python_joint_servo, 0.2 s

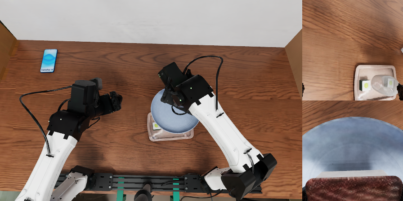R joints 33 89 93 -80 15 56, 289 -112 254, 32 -11 -94, -41 -91 -4, 75. L joints -12 62 59 -46 11 -31, 286 152 248, 59 -31 -75, 10 -89 44, 86. Camera 1 0 919, 40 0 -92, 2 -100 1
right.servo_j([0.574, 1.561, 1.619, -1.394, 0.256, 0.973])
right.gripper.move(0.075)
left.servo_j([-0.217, 1.078, 1.025, -0.802, 0.185, -0.545])
left.gripper.move(0.086)

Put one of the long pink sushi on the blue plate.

right.servo_j([0.590, 1.579, 1.597, -1.390, 0.290, 0.992])
right.gripper.move(0.065)
left.servo_j([-0.168, 1.070, 0.981, -0.777, 0.210, -0.490])
left.gripper.move(0.095)
